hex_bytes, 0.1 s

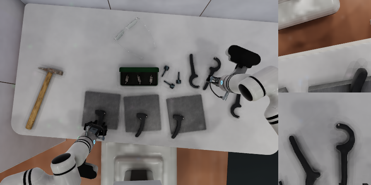R 299 793 88, 6 99 13, 92 0 -40, 31. L -164 833 -81, 8 96 27, -96 0 27, 28. Camera 868, 0 100 6, 100 0 0

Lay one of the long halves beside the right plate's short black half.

8008008008008008007B97F57FC7A28008008008BF
